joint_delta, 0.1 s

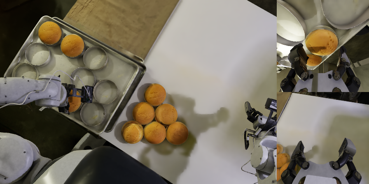R joints 23 -21 -44 -97 8 11 5, 553 -349 179, 78 21 -59, 24 -97 -2, 119. L joints 3 0 33 -134 37 -7 -58, 181 335 74, 0 0 -100, -86 -50 0, 100. Camera 227 11 1155, 13 8 -99, 52 -85 0

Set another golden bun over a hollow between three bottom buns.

R500500500500500500500501 L504491504507503505506501
